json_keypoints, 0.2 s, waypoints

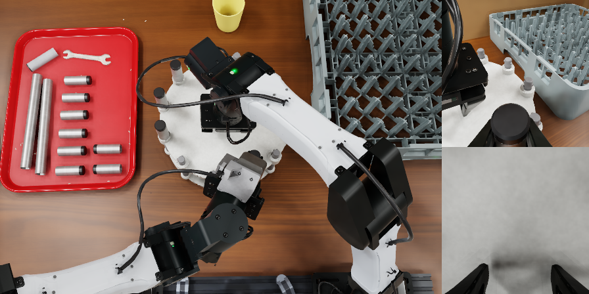R 328 25 119, 10 10 -99, 1 -100 -10, 47. L 226 -25 201, 84 -46 -29, -48 -88 2, 22. Camera 27 36 915, 30 -1 -95, -1 -100 0
{"right": {"points": [316.8, 13.7, 237.7, 328.1, 58.9, 122.0, 328.9, -8.2, 115.6]}, "left": {"points": [125.2, 31.0, 236.0, 215.7, -42.9, 201.5, 235.7, -6.2, 200.8]}}

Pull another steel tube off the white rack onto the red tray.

{"right": {"points": [321.8, 16.0, 212.3, 321.7, 49.8, 92.2, 322.1, -18.5, 92.4]}, "left": {"points": [120.7, 37.4, 247.0, 217.0, -24.7, 208.3, 228.4, 2.4, 204.4]}}
